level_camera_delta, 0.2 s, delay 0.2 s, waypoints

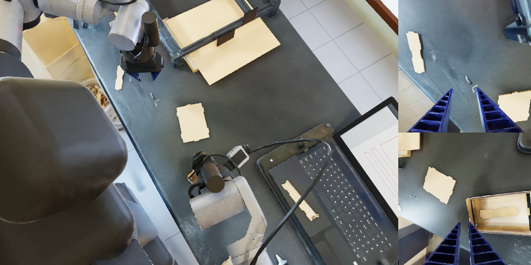R 19 930 186, -6 87 49, 59 42 -69, 16. L -166 965 474, 0 100 0, 100 0 6, 40. Camera 1043, 0 96 29, 100 0 0

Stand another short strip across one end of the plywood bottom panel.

R525484501516507508501 L440497523499507500499
